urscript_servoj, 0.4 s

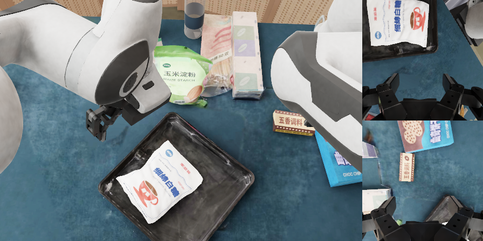R joints 0 -27 1 -155 -3 127 48, 371 -254 240, 0 -5 -100, -100 2 0, 85. L joints -9 -18 -14 -151 3 116 64, 315 140 202, -21 22 -95, -70 64 31, 70. Camera 41 -11 853, 41 2 -91, 5 -100 0
servoj([-0.0061, -0.4702, 0.0161, -2.6991, -0.0486, 2.2219, 0.8419]) # right
rq_move(0) # right
servoj([-0.1574, -0.3199, -0.2500, -2.6275, 0.0501, 2.0319, 1.1144]) # left
rq_move(44) # left

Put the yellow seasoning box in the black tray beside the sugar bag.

servoj([-0.0536, -0.2235, 0.0578, -2.6433, -0.1574, 2.3969, 0.9635]) # right
servoj([-0.1142, -0.5407, -0.1183, -2.7643, 0.0379, 2.0663, 1.2968]) # left
rq_move(45) # left
